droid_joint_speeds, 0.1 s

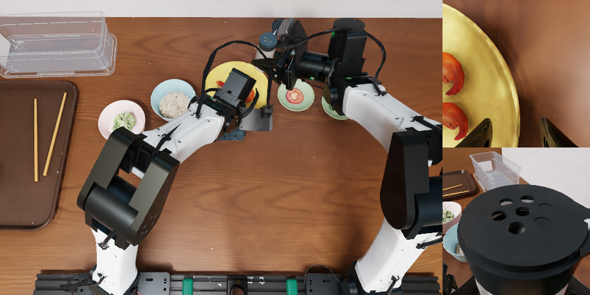R joints 9 116 76 15 -56 -20, 492 -50 190, 40 88 -25, 91 -41 -2, 37. L joints -32 120 78 -23 0 60, 407 -2 33, 38 -23 -90, -92 -1 -39, 34. Camera 61 35 790, 34 0 -94, 1 -100 0

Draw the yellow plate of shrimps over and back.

[0.00, 0.00, 0.00, 0.00, 0.00, 0.00, 1.00, 0.00, 0.06, 0.00, 0.05, 0.00, 0.00, 0.62]
